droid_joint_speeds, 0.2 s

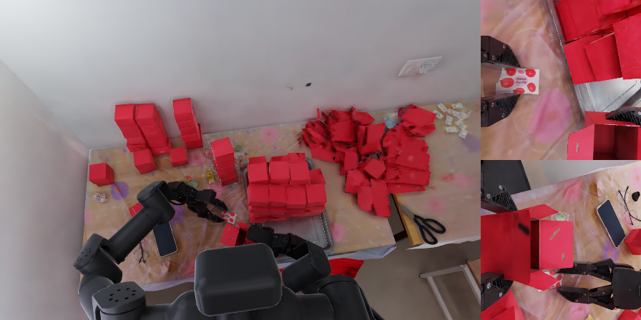R joints 19 -28 30 -145 35 61 61, 251 -36 86, 19 58 -79, 95 -32 0, 74. L joints -35 38 -57 -86 0 8 -66, 374 56 20, -19 -62 -76, -96 29 0, 39. Camera 32 -22 1245, 43 0 -90, -4 -100 -2

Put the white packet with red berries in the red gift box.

[0.00, 0.00, 0.00, 0.00, 0.00, 0.00, 0.00, 0.69, -0.01, 0.01, 0.01, -0.04, 0.01, 0.03, -0.01, 1.00]
